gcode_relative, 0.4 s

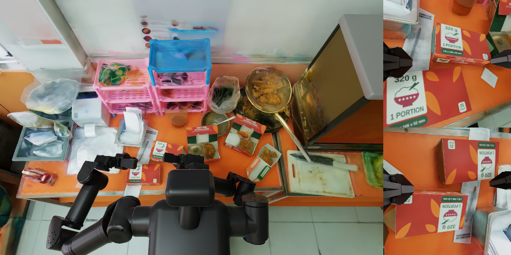R 307 79 86, 18 44 -88, 98 -11 14, 0. L 320 308 86, 28 -45 -85, -93 8 -35, 0. Camera -33 -9 1300, 42 0 -91, 1 -100 0

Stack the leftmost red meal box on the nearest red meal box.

T1 G91 G1 X10.6 Y-12.5 Z0.3 A-0.9 B-0.9 C-1.1 S0.0
T2 G91 G1 X12.5 Y-12.8 Z-0.4 A2.2 B-3.5 C-0.5 S0.0
